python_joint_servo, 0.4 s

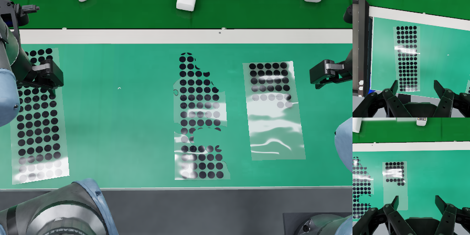R joints -64 -58 -143 -63 87 25, 310 -321 148, 14 0 -99, 0 -100 -1, 87. L joints -68 -61 -139 -70 90 14, 291 277 145, -1 0 -100, 14 -99 0, 88. Camera -12 13 860, 34 -2 -94, -1 -100 2
right.servo_j([-1.124, -1.007, -2.490, -1.093, 1.516, 0.440])
right.gripper.move(0.087)
left.servo_j([-1.193, -1.060, -2.432, -1.225, 1.572, 0.236])
left.gripper.move(0.088)

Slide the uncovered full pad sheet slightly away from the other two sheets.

finish()
